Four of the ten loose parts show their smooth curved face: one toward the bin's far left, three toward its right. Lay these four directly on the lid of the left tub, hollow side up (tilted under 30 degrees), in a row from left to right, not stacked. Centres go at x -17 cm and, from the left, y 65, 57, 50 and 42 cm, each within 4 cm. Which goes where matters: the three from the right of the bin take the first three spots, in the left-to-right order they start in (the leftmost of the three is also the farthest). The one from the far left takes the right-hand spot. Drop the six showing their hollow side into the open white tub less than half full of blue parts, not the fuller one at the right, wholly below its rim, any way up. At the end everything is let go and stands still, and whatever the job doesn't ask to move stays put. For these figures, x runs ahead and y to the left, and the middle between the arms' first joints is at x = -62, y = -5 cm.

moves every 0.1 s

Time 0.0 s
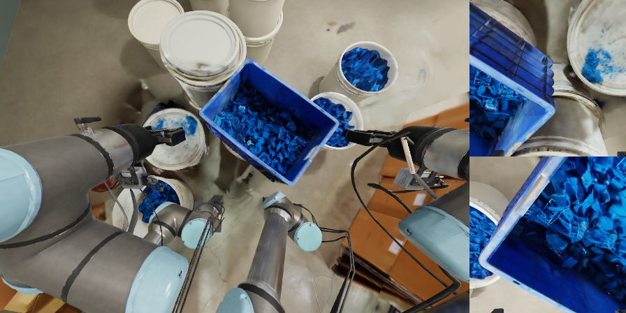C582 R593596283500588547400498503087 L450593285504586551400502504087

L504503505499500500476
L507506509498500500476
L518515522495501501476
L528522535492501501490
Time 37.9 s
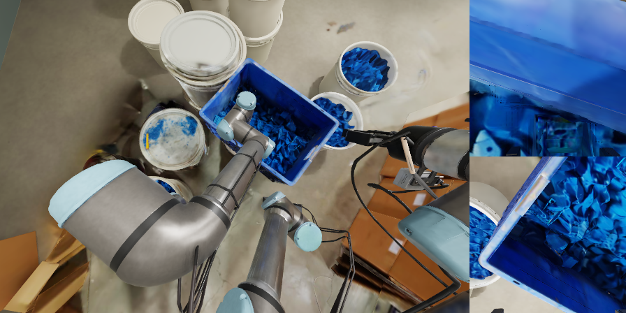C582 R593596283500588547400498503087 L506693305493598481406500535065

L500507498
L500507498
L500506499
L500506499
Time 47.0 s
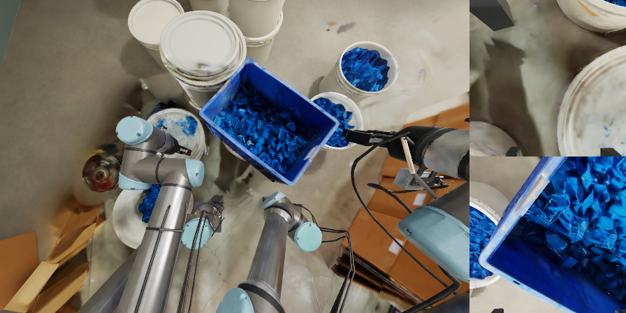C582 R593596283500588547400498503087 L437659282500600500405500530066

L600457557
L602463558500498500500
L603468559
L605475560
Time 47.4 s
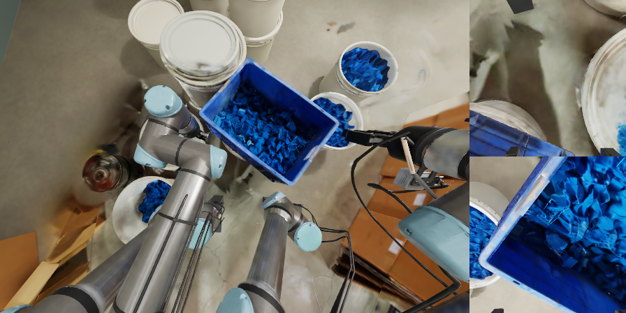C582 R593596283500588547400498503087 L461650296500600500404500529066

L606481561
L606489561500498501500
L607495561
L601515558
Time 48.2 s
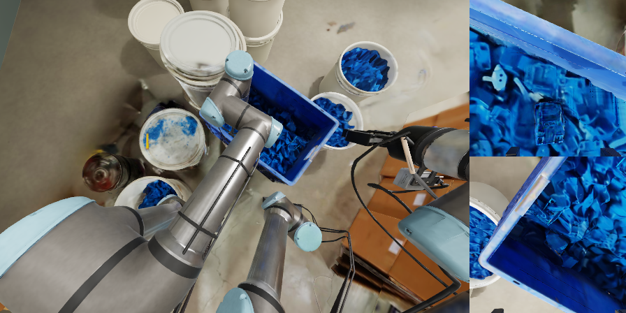C582 R593596283500588547400498503087 L504657322500600500404500527066

L514558507
L506540502
L502525500
L501514500
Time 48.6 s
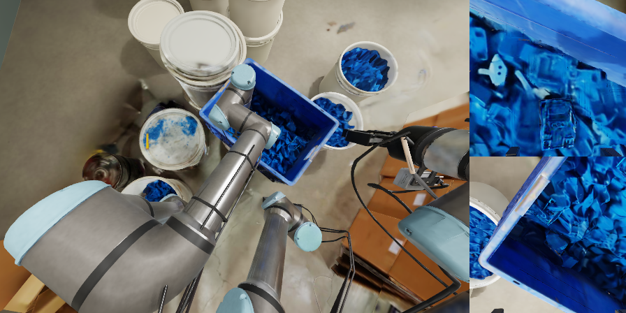C582 R593596283500588547400498503087 L506667323500600500404500527066

L500508499
L500504499
L500503499
hold
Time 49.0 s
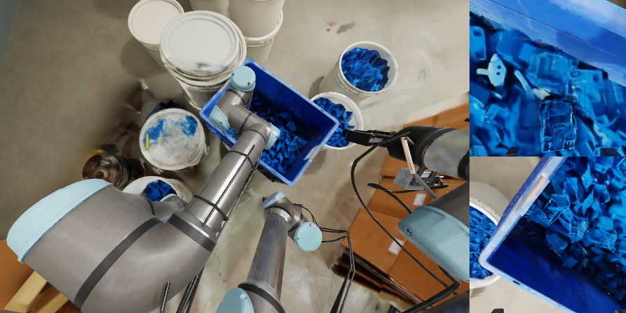C582 R593596283500588547400498503087 L507669323500600500404500527066

hold
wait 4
L499505501498499499500
L499510502497498498500
L497526504493497497500
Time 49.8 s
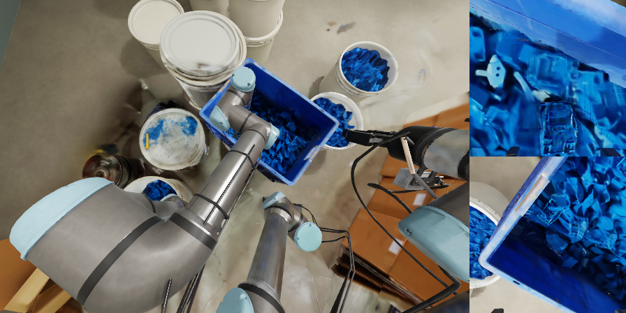C582 R593596283500588547400498503087 L506670323500600499404500526066

L496539506490495496500
L497552505490496496500
L498560503491496497500
L499554501494497498500
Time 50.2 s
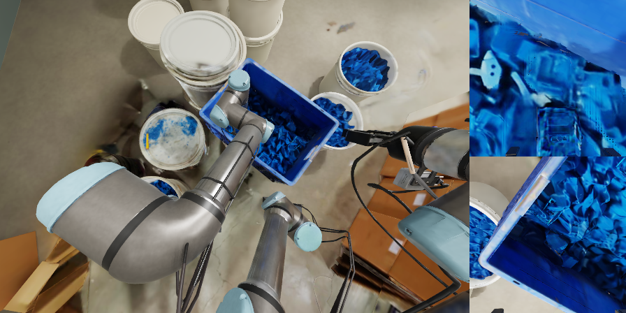C582 R593596283500588547400498503087 L506681324503600491403505523066

L500546499497498499500
L500532498
L500519498
L500510499
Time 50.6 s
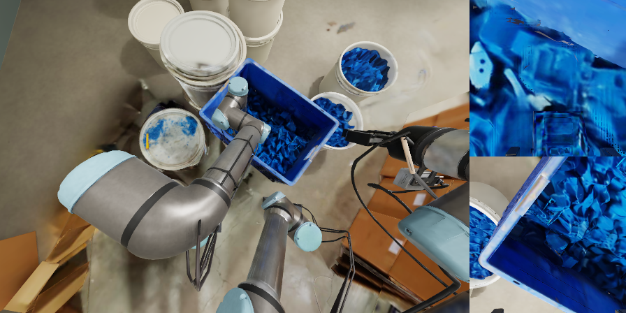C582 R593596283500588547400498503087 L506690324503599489402505521066

L500505499
L500502500
hold
hold
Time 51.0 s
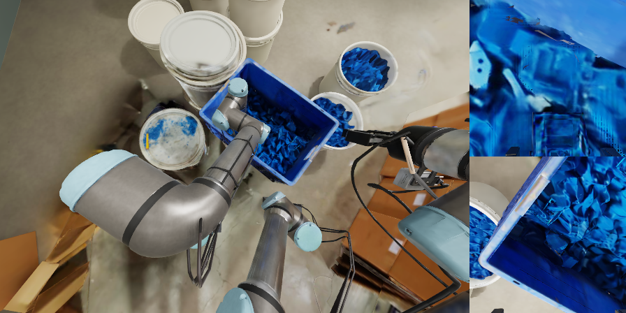C582 R593596283500588547400498503087 L506691324503599489402505521066

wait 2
L500501500
L500503500
L500505500
L500506499
L500506499
L500506499
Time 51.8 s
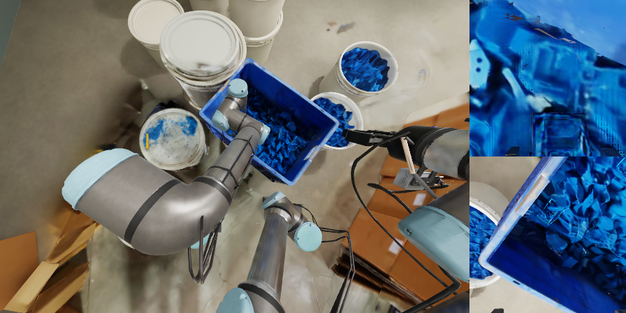C582 R593596283500588547400498503087 L506692324503599489402506521066

L500506499
L500506499
L500507499
L500507499
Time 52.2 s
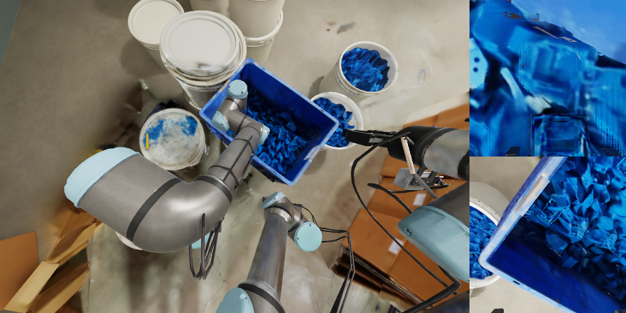C582 R593596283500588547400498503087 L506694324503599489402506521066

L501507499
L501507499
L501506499
L501506499
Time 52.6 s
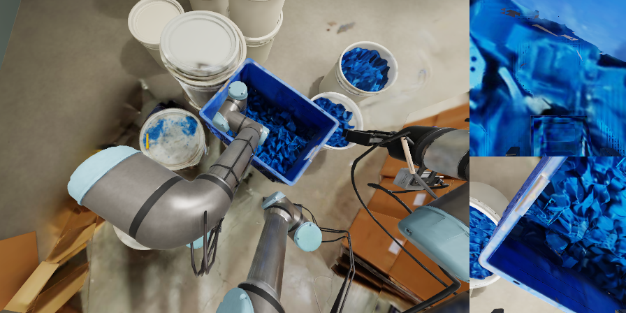C582 R593596283500588547400498503087 L506696323503599489402506521066

L501505499
L500503499
L500502499
hold
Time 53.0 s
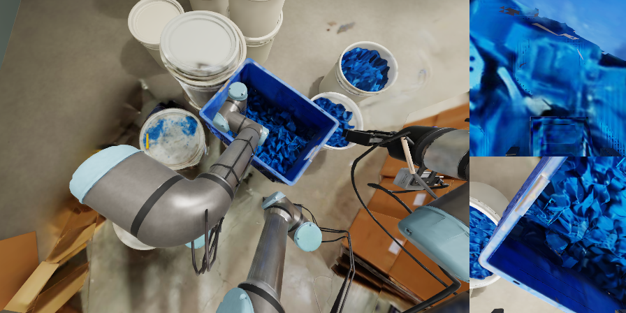C582 R593596283500588547400498503087 L506696323503599489402506521066

hold
L501500500500500500469
L501500500500500500469
L501499500500500500469
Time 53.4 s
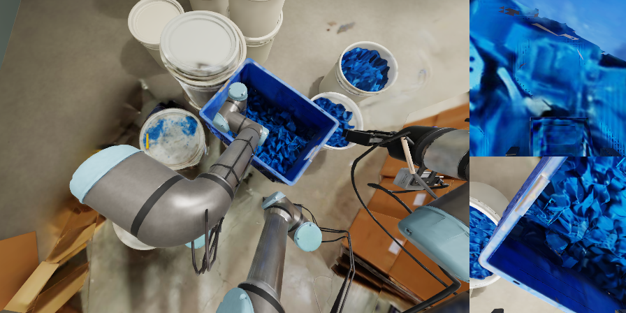C582 R593596283500588547400498503087 L506697323503599489402506521061

hold
L500499500500500500478
L500499500500500500486
L500499500500500500486
L500499500500500500486
L500492501
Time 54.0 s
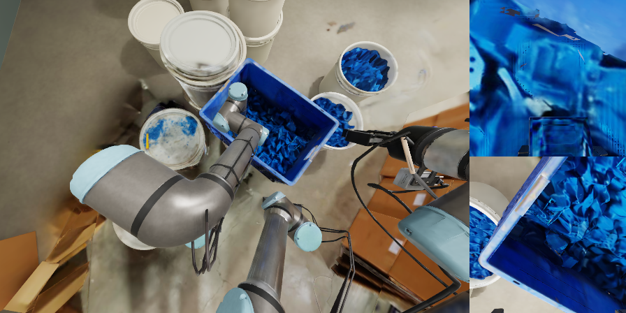C582 R593596283500588547400498503087 L506697323503599489402506521049

L500485501
L499465503
L499446505
L498423507
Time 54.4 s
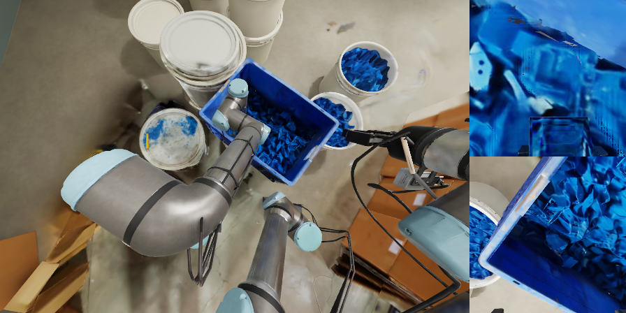C582 R593596283500588547400498503087 L506690323503599489402506521049

L496405508
L489393504
L482387500
L462397486
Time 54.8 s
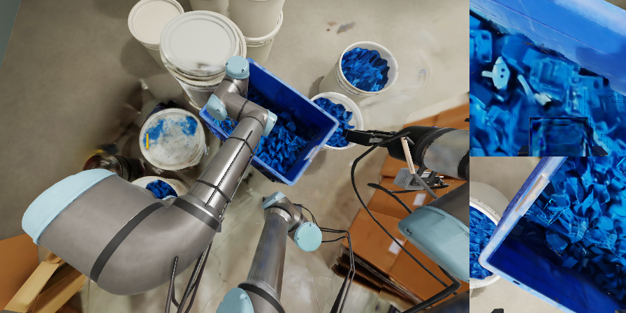C582 R593596283500588547400498503087 L504666325503599489402506521049

L444409473
L426434459501500500490
L414455449
L406479441502500501490
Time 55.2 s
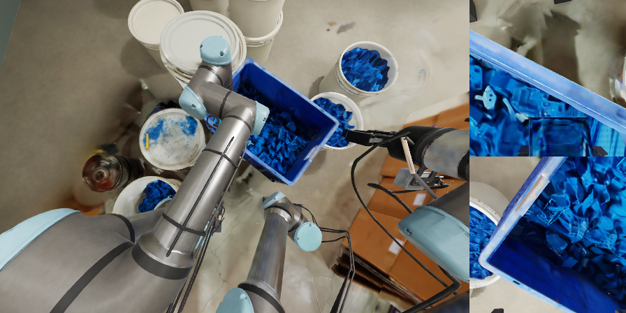C582 R593596283500588547400498503087 L489648316504599490402506521049

L402495437
L400508435
L400516435502500501490
L401524435
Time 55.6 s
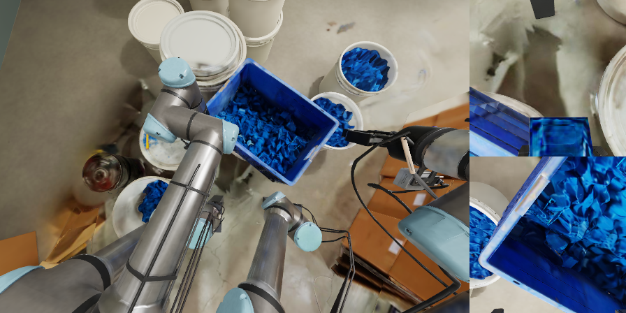C582 R593596283500588547400498503087 L465648301503600491402505521049

L402529436502500500490
L404536436502500500490
L405541437
L407545438502500501490
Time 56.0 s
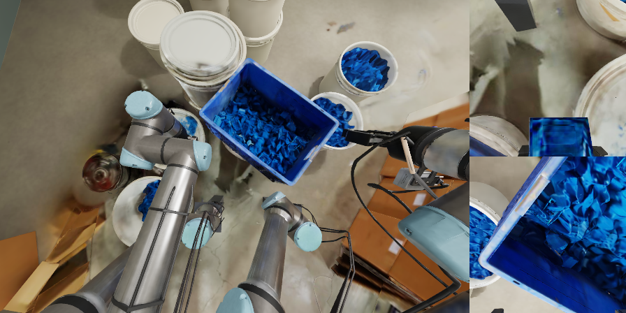C582 R593596283500588547400498503087 L442656286503600492402505522049

L408549438
L409551438502500501490
L409552437
L411552435502500501490
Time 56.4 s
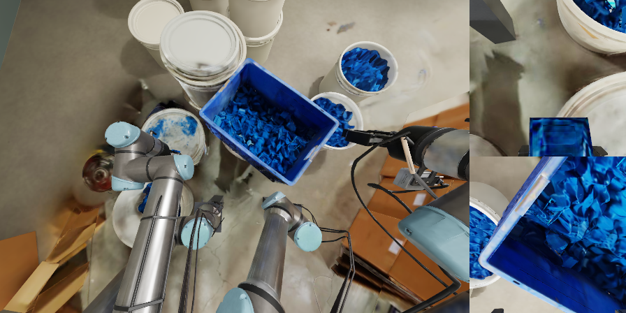C582 R593596283500588547400498503087 L420668272502600494402504522049

L413553433
R505499498499499499500 L416553429502500501490
R509497497498497497500 L419553426
R522494491494493494500 L423553422
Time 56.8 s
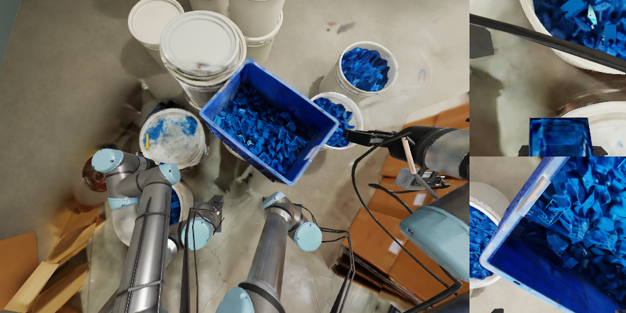C582 R594596283500588547400499502087 L399681256502600495402503522049

R535490487490489490500 L426553419502500501490
R551486481486483486500 L430553415
R564482476482479482500 L433553413
R574480472480476479500 L436553410502500501490
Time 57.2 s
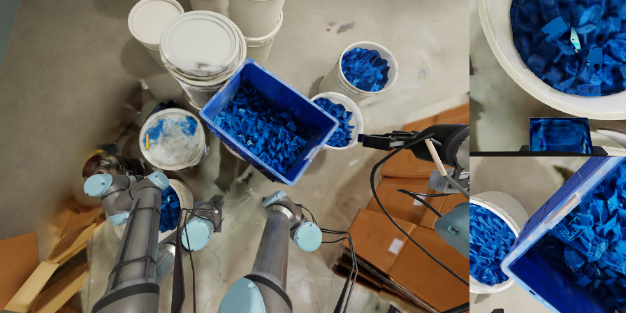C582 R605593279505592538401509490087 L382693237501600497402502522049

R579478470478474478500 L438553409
R582477468477473477500 L439553408
R584476468477473477500 L439553408502500501490
R578477470479475479500 L443550414
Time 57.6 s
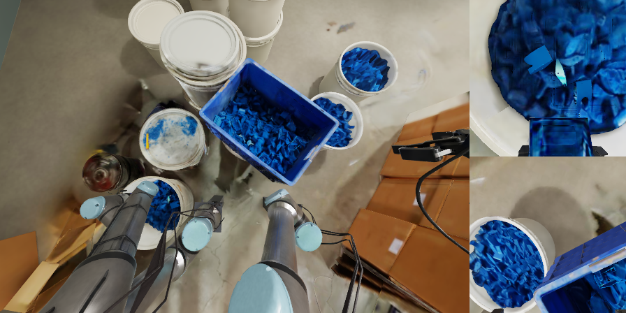C582 R622588273515596525408522469087 L369705218501600498402501522049

R571479473480477480500 L446546421
R556483478484482485500 L458537437
R543487484488486488500 L467529451
R528491489492491492500 L479519467
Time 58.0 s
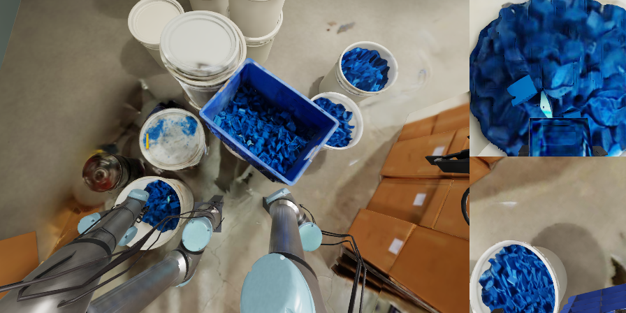C582 R638583266526596513420529448087 L356716199500600499402501522049

R517495494496495495500 L487511480
R509497497498497497500 L493506489
R505498498 L496502495
R503499499 L498501497
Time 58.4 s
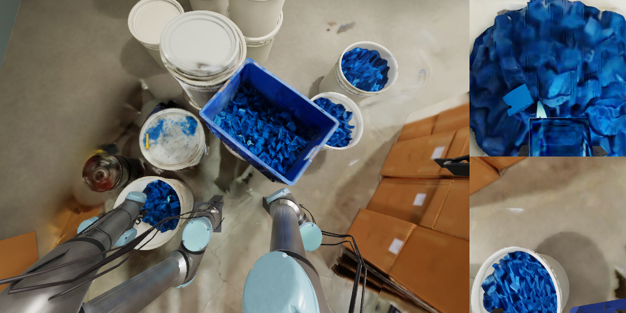C582 R641582265529595511423530444087 L354718196500600499402501522049

L498500499
hold
hold
hold
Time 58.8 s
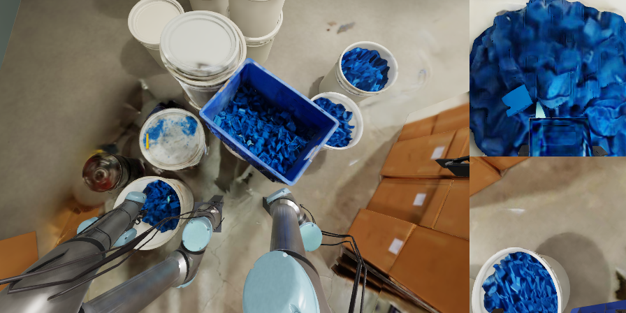C582 R642582265530595511423531444087 L354718195500600499402500522049

hold
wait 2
L501500500501500500535
L501500500501500500535
L504497505501500500535
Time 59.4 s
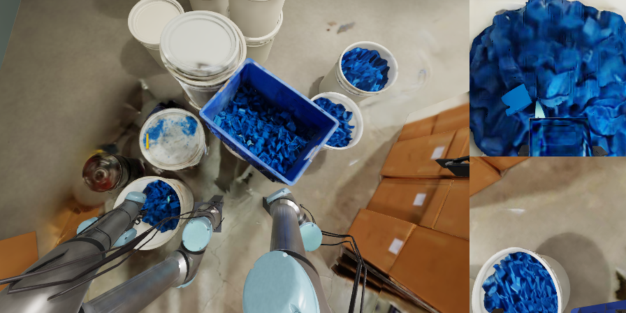C582 R642582265530595511423531444087 L353718196500600500402500522051

L508495510500501500535
L520487525499502500530
L529479539498503501516
L542470555497504501500
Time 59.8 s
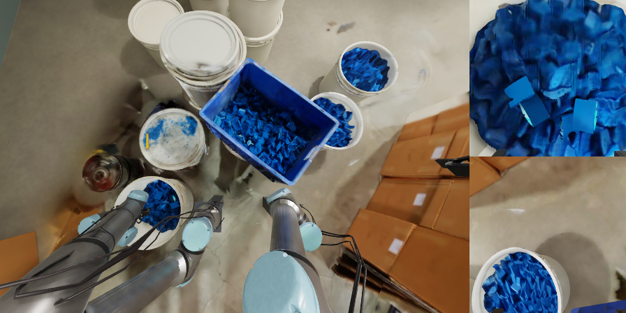C582 R642582265529595511423531444087 L357715201500600499403500523084

L552464568497505501500
L559459577496506502500
L563456582496507502500
L565455584496507502500
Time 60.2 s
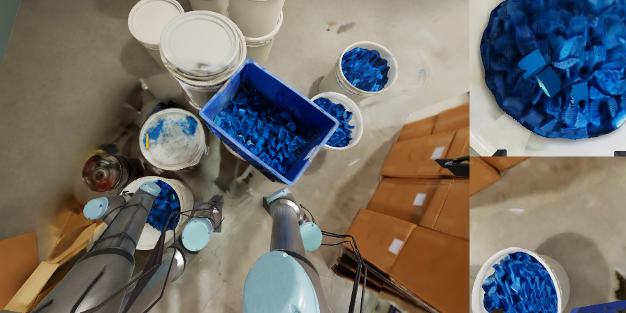C582 R642582265529595511423531444087 L370705219498600497404499528084

L566454585496507502500
L567454585496507502500
L568454585496507502500
L570452583496507502500
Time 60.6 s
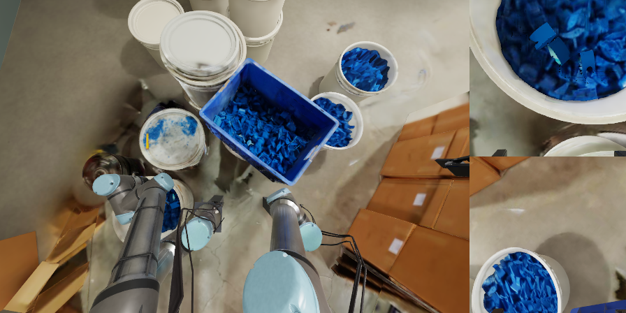C582 R642582265529595511423531444087 L386694240497600494406499533084

L573451580496508502500
L579450573496508502500
L585450566496508502500
L591449555496507503500
